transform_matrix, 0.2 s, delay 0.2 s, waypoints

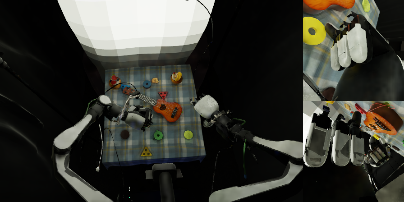R 403 -220 67, 2 42 -91, -87 -44 -22, 93, tips 37 135 71, 40 13 87, 26 79 3, 39 82 -12, 57 74 -22. L 430 44 43, 44 -40 -81, -70 -71 -3, 42, tips 22 -106 82, 23 -42 88, 19 -76 14, 35 -76 4, 52 -75 -7. Camera 71 33 1095, 37 -2 -93, -6 -100 -1
right matrix: 0.490 -0.871 0.018 0.403 -0.796 -0.439 0.417 -0.220 -0.356 -0.219 -0.909 0.067; gripper: 0.093; thumb: 0.037 0.135 0.071; index: 0.040 0.013 0.087; middle: 0.026 0.079 0.003; ring: 0.039 0.082 -0.012; little: 0.057 0.074 -0.022
left matrix: 0.560 -0.704 0.436 0.430 -0.579 -0.710 -0.402 0.044 0.592 -0.027 -0.805 0.043; gripper: 0.042; thumb: 0.022 -0.106 0.082; index: 0.023 -0.042 0.088; middle: 0.019 -0.076 0.014; ring: 0.035 -0.076 0.004; little: 0.052 -0.075 -0.007

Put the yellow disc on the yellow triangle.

left matrix: 0.565 -0.699 0.438 0.418 -0.577 -0.715 -0.395 0.043 0.589 -0.030 -0.807 0.045; gripper: 0.037; index: 0.023 -0.041 0.088
